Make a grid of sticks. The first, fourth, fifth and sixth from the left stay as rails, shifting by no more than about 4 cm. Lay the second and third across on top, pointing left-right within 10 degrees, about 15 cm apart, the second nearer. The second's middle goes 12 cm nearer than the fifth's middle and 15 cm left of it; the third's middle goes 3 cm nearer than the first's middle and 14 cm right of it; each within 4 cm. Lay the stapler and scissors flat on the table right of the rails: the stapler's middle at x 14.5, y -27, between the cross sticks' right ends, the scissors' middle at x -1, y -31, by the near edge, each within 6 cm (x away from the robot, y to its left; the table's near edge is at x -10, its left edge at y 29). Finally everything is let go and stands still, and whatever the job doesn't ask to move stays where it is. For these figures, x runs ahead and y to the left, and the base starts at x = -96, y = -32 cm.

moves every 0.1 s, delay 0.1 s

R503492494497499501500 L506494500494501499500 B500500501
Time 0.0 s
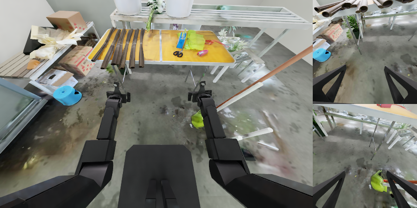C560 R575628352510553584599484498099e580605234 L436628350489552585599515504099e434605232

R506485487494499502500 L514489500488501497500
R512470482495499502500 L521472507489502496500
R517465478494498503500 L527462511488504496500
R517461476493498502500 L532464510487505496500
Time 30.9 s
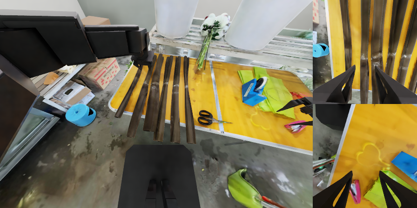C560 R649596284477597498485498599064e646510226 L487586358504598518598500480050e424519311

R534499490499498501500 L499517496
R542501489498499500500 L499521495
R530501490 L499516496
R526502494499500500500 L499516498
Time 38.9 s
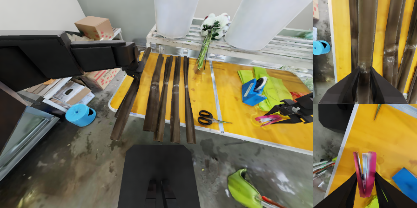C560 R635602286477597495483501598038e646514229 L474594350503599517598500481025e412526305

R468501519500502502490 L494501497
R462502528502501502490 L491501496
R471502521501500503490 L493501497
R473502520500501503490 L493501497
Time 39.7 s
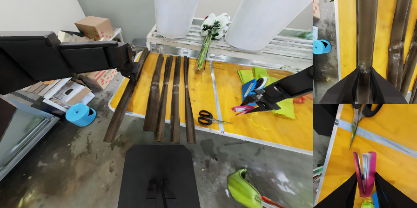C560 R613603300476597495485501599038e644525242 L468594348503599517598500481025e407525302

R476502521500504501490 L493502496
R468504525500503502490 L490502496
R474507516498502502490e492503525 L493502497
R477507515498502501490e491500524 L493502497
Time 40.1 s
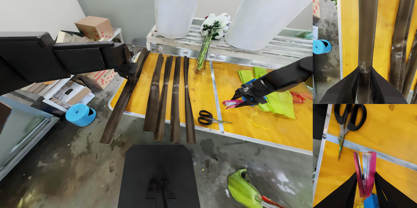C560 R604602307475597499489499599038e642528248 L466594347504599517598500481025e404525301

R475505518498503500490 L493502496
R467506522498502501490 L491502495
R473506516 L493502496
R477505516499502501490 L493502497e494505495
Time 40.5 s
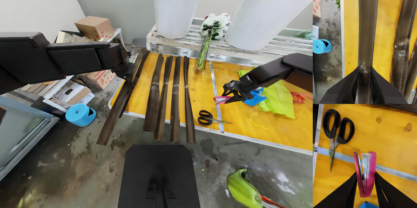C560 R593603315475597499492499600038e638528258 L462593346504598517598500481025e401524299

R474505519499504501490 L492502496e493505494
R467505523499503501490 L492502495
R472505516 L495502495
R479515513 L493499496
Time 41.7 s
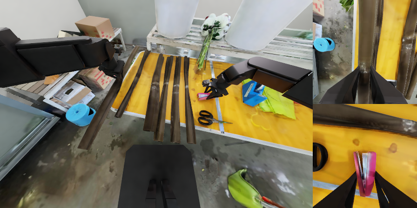C560 R578611327474597501497499600049e630535272 L452587343503599516598501481025e393520292

R497486499499501500506 L498482502
R496481499 L498486502
R499481499 L499490502
R501487497 L500494501
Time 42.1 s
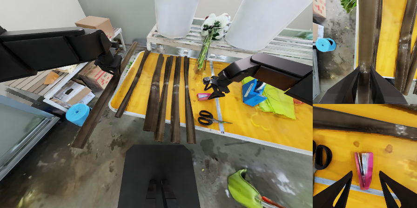C560 R578607327474597500498500600064e630534272 L451582343503599517598501481025e392517291

R501491496 L500494501e501488501
R500491497 L500494501e501487501
R500491497 L497495502
R500492497 L498499500
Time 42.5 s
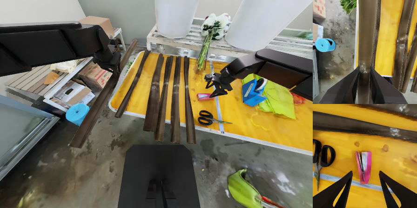C560 R578602328475597501499499600064e631531272 L451579343504598517598499481025e392514291

R500492496 L498500499
R500493496 L498499500
R500496497
R500499497
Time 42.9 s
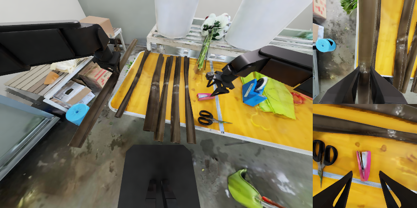C560 R578600328475597501499499600064e631530272 L451578344504598518598500481025e392514290

R500500496
R500500496
R500500496
R500500496
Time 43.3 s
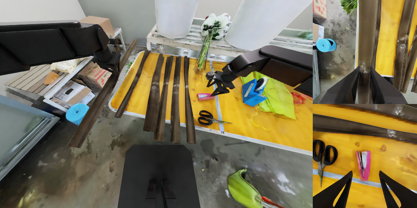C560 R578600328475597501499499600064e631530272 L451578344503598517598500480025e392513290

R500500498
hold
hold
hold
R490499504499506500511
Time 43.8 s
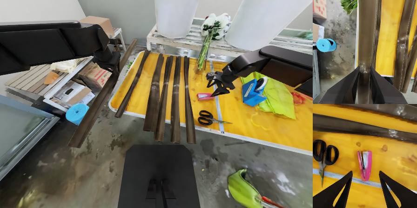C560 R578600327475597500498500600064e631530272 L451578343503598517598500480025e392513290

R480499508499513500511
R472499510501515499506
R463500509500514500500
R457500507499513501500
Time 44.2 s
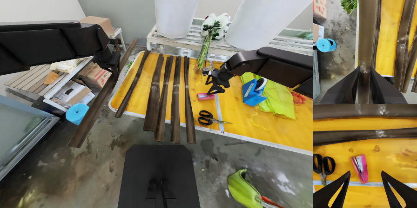C560 R573599332477597506522499598074e630530273 L451578343503598517598500480025e392513290

R458502507499514501500
R460502507500515501500
R460503506499515501500
R458503505499514502500
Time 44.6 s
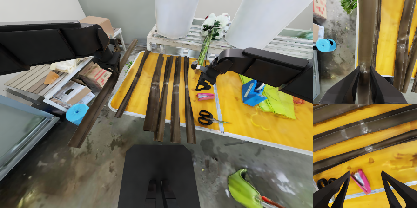C560 R561598337481597513548498588074e625533279 L451578343503598517598500480025e392513290

R457501508500515502500
R458501507499515502500
R459501507499515502500
R459501508499516501500
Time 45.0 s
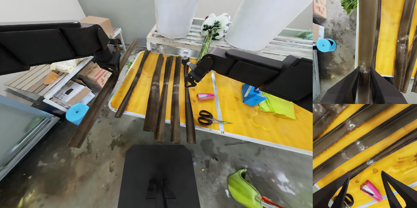C560 R549597342485597517570499572074e617538286 L451578343503598517598500480025e392513290

R460501509500516501500
R459501509500515502500e464505525
R461502510500516501500e462501525
R464502511499516499500
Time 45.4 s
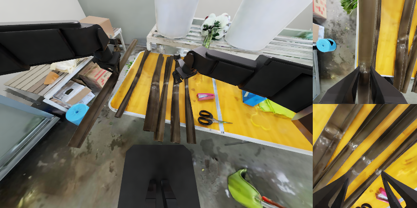C560 R535597346488597520586500550074e605542295 L451578343503598517598500480025e392513290

R464498515500517500500
R466500516500518500500
R467500517500519499500e454493521
R467499518501519499500e451489520
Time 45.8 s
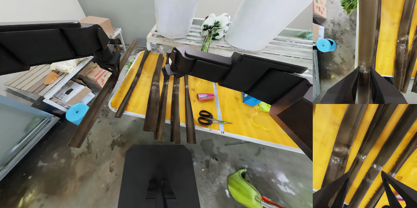C560 R524597350493598520596501530074e592543303 L451578343503598517598500480025e392513290

R467497517501518499500
R468500514499518500500
R471503512498516500500
R478500511499512500500
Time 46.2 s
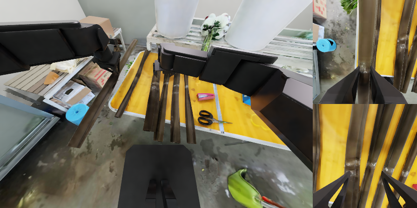C560 R511596356500598522600500500074e573540310 L451578343503598517598500480025e392513290

R486505508500509500500e476496504
R492509507500507500500e484499502
R494510505500504499500
R493511503500504499500
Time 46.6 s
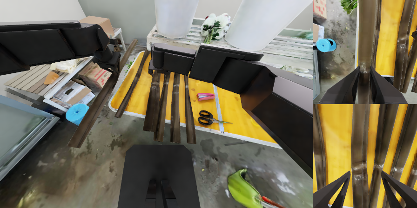C560 R507598358502598521599500490074e565539311 L451578343503598517598500480025e392513290

R492511501500504500500
R492513499
R492514498499503500500
R493512499499503500500
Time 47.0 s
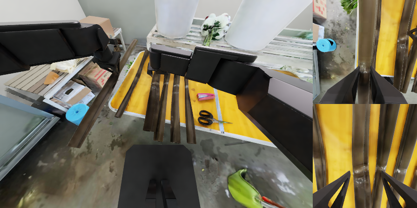C560 R505600359503598521599499487074e562541311 L451578343503598517598500480025e392513290

R492510499499503501500
R494508499
R496507499
R496506499
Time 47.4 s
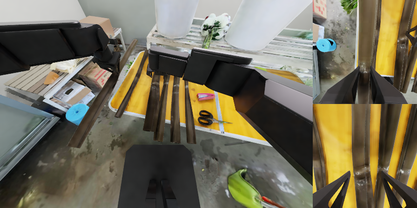C560 R504602359504598521599500484074e560542311 L451578343503598517598500480025e392513290

R496505499
R495506498
R496504498
R498502499
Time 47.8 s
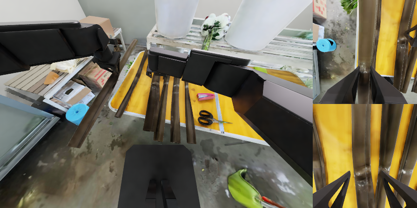C560 R504603359504598521599500484074e559543311 L451578343503598517598500480025e392513290

hold
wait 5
R495506501
R491512501
R492518499
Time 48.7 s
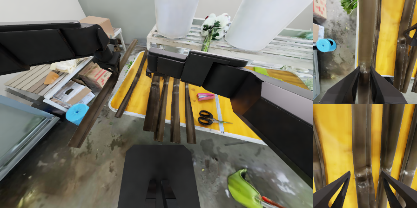C560 R503605360504598521599500483074e558544310 L451578343503598517598500480025e392513290

R496519499
R502518500
R502516500
R499509500
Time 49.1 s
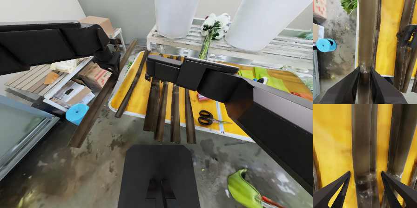C560 R501612359504598521599500483074e555549309 L451578343503598517598500480025e392513290

R498502500
R498498500500499500460
R499498500501499500460
R499498501501499500460
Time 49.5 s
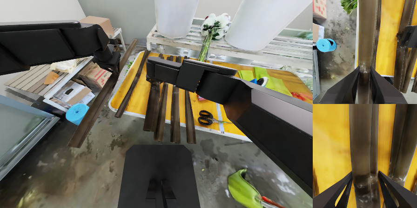C560 R501614359504598520599500483060e555550309 L451578343503598517598500480025e392513290

R499499500500499500461
R499499500500500500467
R499499500500500500467
R499499500500500500467
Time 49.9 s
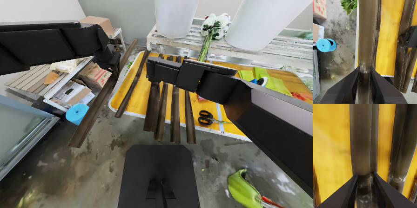C560 R501614359504598521599500483034e555550309 L451578343503598517598500480025e392513290

R499487499
R499476497
R498464498
R500458500503498500490
R504467502
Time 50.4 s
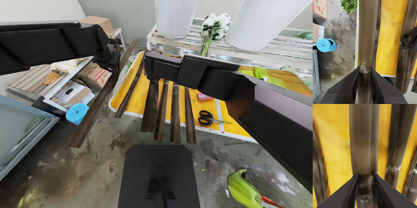C560 R499605357503598519598500482034e555546310 L451578343503598517598500480025e392513290

R505477501
R505489499
R505494501
R506497502
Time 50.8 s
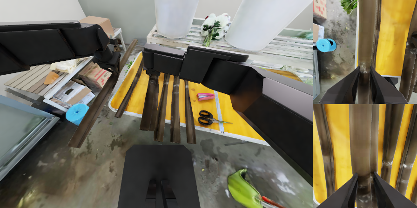C560 R499598357503598521599500484034e556540312 L451578343503598517598500480025e392513290

R506498502
R506498502
R506498502
R505497502
R502498501
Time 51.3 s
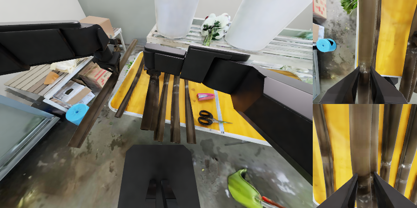C560 R500598358504598521599500483034e557540312 L451578343503598517598500480025e392513290

hold
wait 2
R500500500500494500490
R501500501500488500490
R506500503500485500490
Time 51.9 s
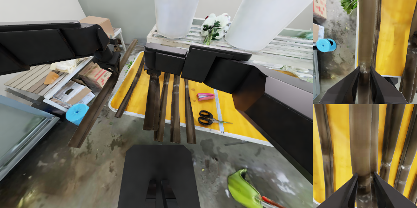C560 R500598357502598521599500490034e559539312 L451578343503598517598500480025e392513290

R507501504500483500490
R507501503500483499490
R505501502500483499490e514490501
R504500503500483500490
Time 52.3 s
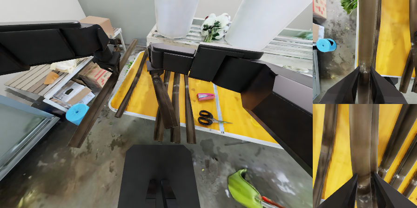C560 R501598358496598520599500516034e565538312 L451578343503598517598500480025e392513290

R506499506501483499490
R507500505501484500490
R507502504501484500490
R507501505500484500490
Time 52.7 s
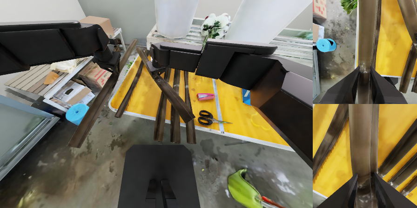C560 R501598359491598519592500540034e569535312 L451578343503598517598500480025e392513290

R507501506500484499490
R508501508500485499490
R511502511501486499490
R513503512501487499490
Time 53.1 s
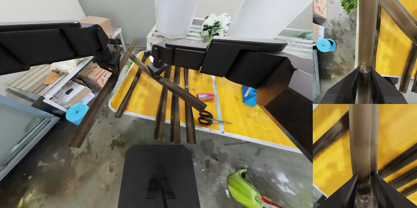C560 R501598358485598515574501568034e573532311 L451578343503598517598500480025e392513290

R512503511501487499490
R511502511501486499490
R511502512501486499490
R512502513501487498490
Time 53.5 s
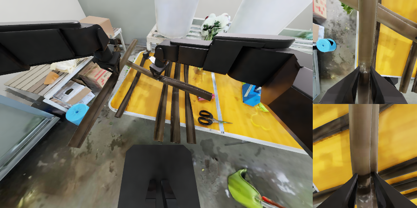C560 R502599358481598510553502585034e574530311 L451578343503598517598500480025e392513290

R513502514501486498490
R510503513501485499490
R508503513502486498490
R503516511502491498490
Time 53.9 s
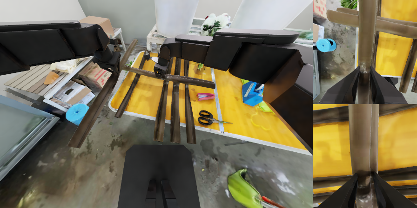C560 R506600360479598504530503595034e573528312 L451578343503598517598500480025e392513290

R499527508501496499490
R500530503
R502532500
R501522499
